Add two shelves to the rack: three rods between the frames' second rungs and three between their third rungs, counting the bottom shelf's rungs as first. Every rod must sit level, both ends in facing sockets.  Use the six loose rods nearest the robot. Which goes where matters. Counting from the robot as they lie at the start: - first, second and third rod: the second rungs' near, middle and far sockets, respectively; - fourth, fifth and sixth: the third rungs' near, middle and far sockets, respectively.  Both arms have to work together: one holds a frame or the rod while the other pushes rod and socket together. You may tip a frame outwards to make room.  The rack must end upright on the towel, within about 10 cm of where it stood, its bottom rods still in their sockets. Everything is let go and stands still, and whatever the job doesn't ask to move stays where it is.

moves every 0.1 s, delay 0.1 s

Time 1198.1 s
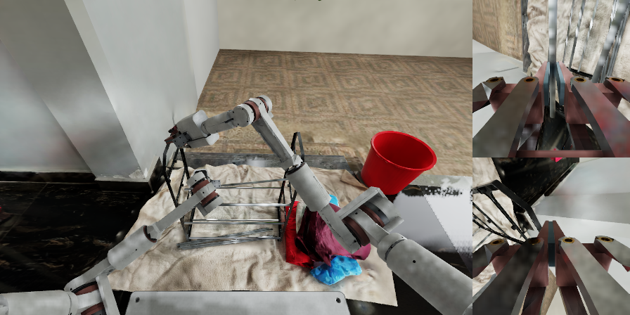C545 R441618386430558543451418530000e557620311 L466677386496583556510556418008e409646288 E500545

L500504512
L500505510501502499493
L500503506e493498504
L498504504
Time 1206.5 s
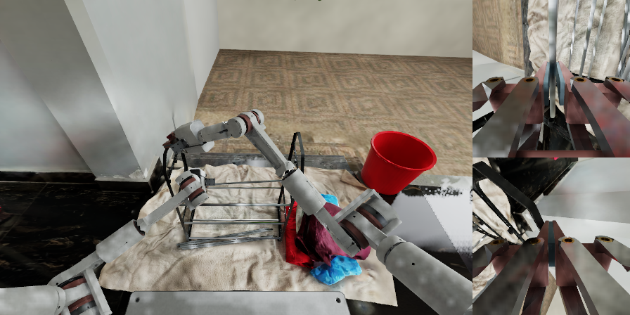C545 R436627391429555543453417529000e557621309 L462687396504582557505557418008e400645290 E500545

R501504499 L498500500
R501504499 L497500500
R501504500 L497500501
R501504500 L497500501
R501504499 L497500501
R502504499 L497500501
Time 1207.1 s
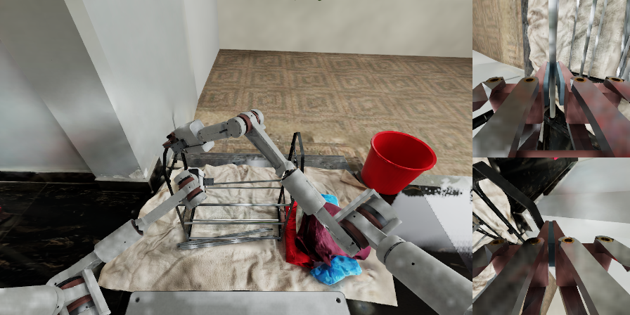C545 R436627391429555543453417529000e557621309 L461687397504582557505557418008e399645290 E500545

R501504500
R501504500
R501504499
R501504499
R501504500
R502504500
R502504499
R501504499
R501504500
R501504500
R501504500
R501504499
R502504499
R502504500 L499500500
R501504500 L499500500
R501504499 L498500499
R501504499 L498500500
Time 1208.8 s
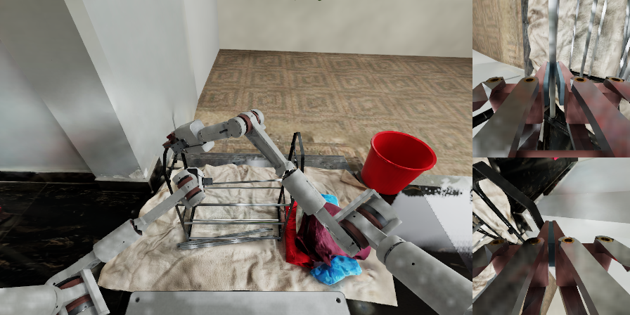C545 R436627391429555543453417529000e557621309 L460687397504582557505557418008e398645290 E500545

R501504500
R501504500
R501504499
R501504499
R501504500
R501504500
R502504499
R502504499
R501504500
R501504500
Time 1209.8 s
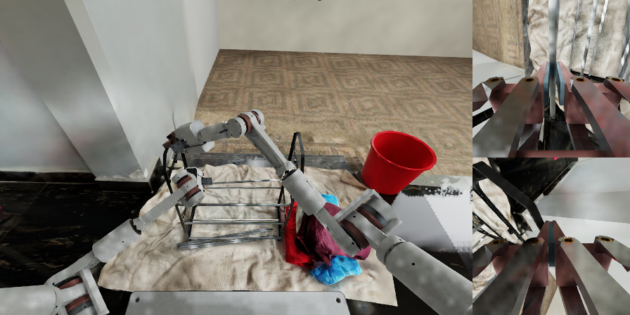C545 R436627391429555543453417529000e557621309 L460687397504582557505557418008e398645290 E500545

R501504500
R501504499
R501504499
R501504499 L500500499
R501504500 L500501499
R501504500 L499501499
R501504499
R501504499
R502504500
R502504500
R501504499
R501504499
R501504500
R501504500
R501504499
R501504499
R501504500
R501504500
R502504499
R502504499
R501504500
R501504500
R501504499 L499500500
R501504499 L498500500
R501504499 L498500500
R501504500 L497500500
R501504500 L498500500
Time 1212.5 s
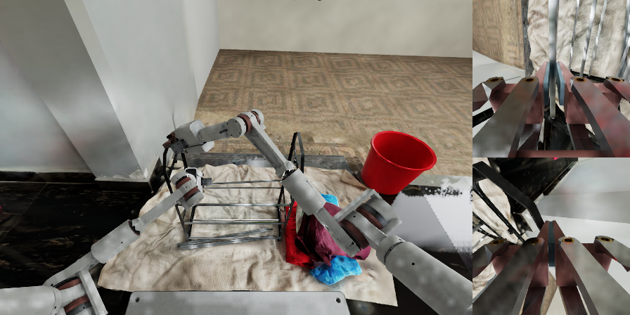C545 R436627391429555543453417529000e557621309 L460687397505582557505557418008e397645290 E500545

R501504499
R502504499
R502504500
R501504500
R501504500
R501504500
R501504499
R502504499
R502504500
R501504500
R501504499
R502504499
R502504500
R501504500
R501504500
R501504500
R501504500
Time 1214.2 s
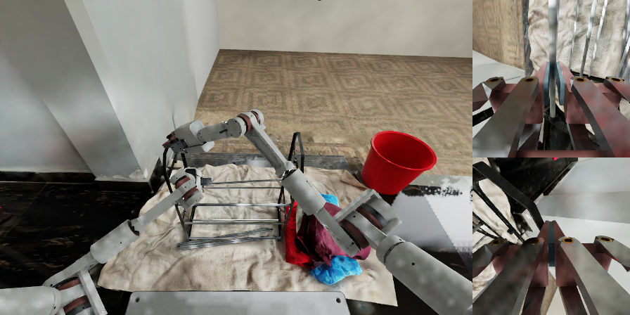C545 R436627391429555543453417529000e557621309 L459687397505582557505557418008e397645289 E500545

R501504499
R502504499
R502504500
R501504500
R501504500
R501504499
R501504499
R501504500
R501504500
R502504499
R501504499
R501504500
R501504500
R502504499 L499500500
R501504499 L498500500
R501504500 L497500500
R501504500 L497500500
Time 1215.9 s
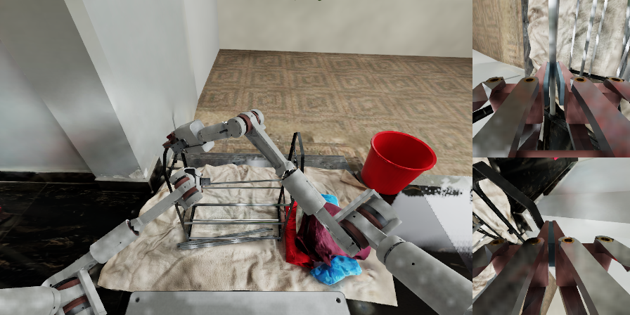C545 R436627391429555543453417529000e557621309 L458687397504582557505557418008e397645289 E500545

R501504499 L497500500
R501504499 L498500500
R502504500
R502504500
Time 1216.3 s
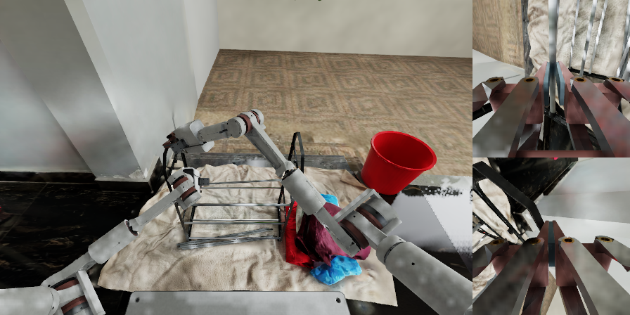C545 R436627391429555543453417529000e556621310 L457687397504582557505557418008e396645289 E500545

R501504499
R501504499
R501504500
R501504500
R501504499
R501504499
R502504500
R501504500
R501504499
R501504499
R501504500
R500500501
R498496501
R498492501
R499489501
R499490501
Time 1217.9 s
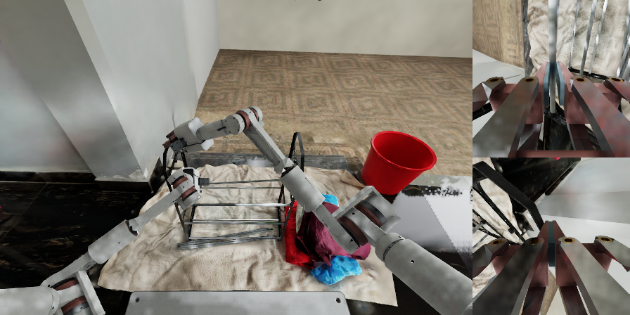C545 R436627391430558543451418530000e556619311 L457687397504582557505557418008e396645289 E500545

R502489500
R506488498
R507488498
R507488498
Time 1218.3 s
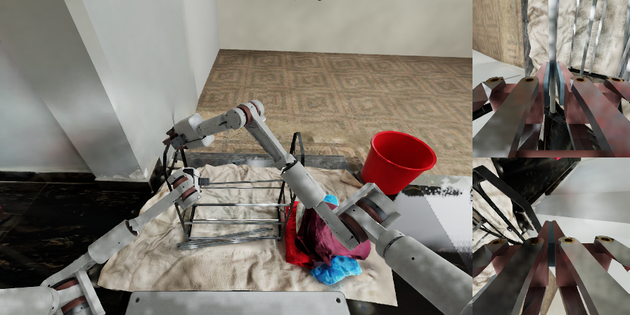C545 R438623391430558543450418530000e556618312 L457687397504582557505557418008e396645289 E500545

R505491499
R508496499500501501515
R513499498499502500515
R515500497499503499514
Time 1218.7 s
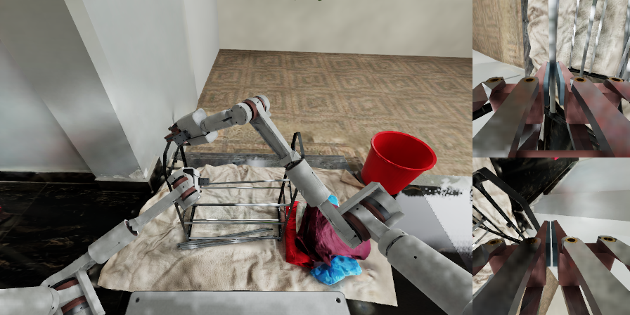C545 R441620390431558543451418531013e559619312 L457687397504582557505557418008e396645289 E500545

R514499497
R514500497500502500500
R514500498499503500500
R513500498499503499500
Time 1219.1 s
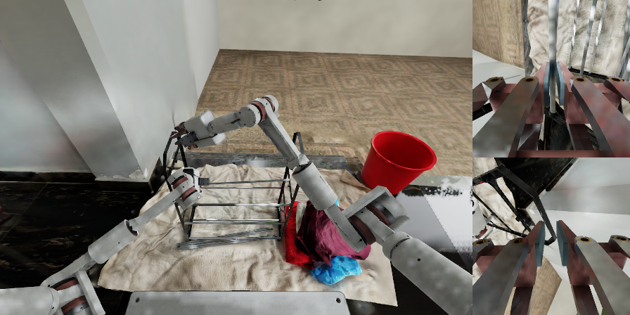C545 R447620389433559545452419533015e562621312 L457687397504582557505557418008e396645289 E500545

R514500498499503499500
R514501498499503499500
R514501499499504499500
R514501499499504500500
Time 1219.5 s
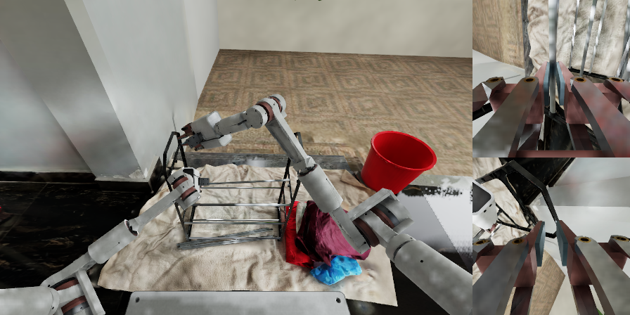C545 R453620388436560548452420537015e564623311 L457687397504582557505557418008e396645289 E500545

R514502498499503500500
R515502498499503499500
R515502498499504499500
R511501498499503499500
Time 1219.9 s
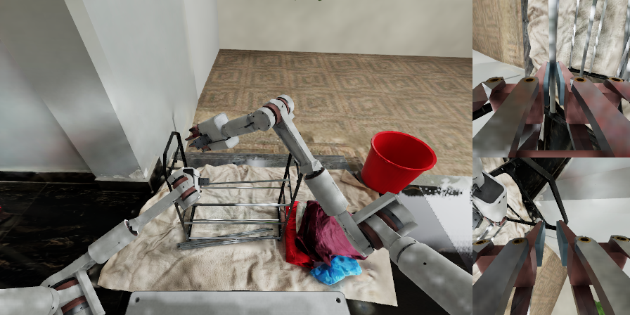C545 R459620387439562550454421541015e567624310 L457687397504582557505557418008e396645289 E500545

R511501498499503499500
R513501499499503499500
R514502499499503499500
R515502498499504500500e503506495
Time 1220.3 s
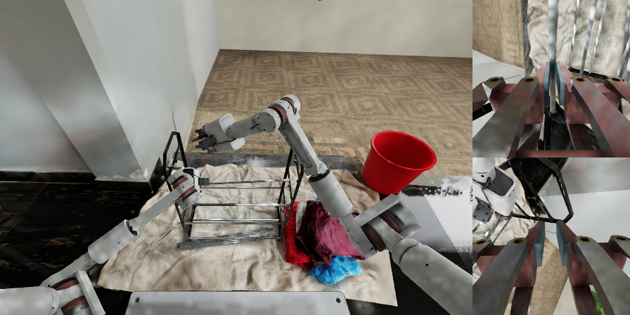C545 R464621386443563552455423544015e568626310 L457687397504582557505557418008e396645289 E500545

R514502498499504500500e502507494
R514502498499504499500
R514501498499503499500
R511501498500503499500
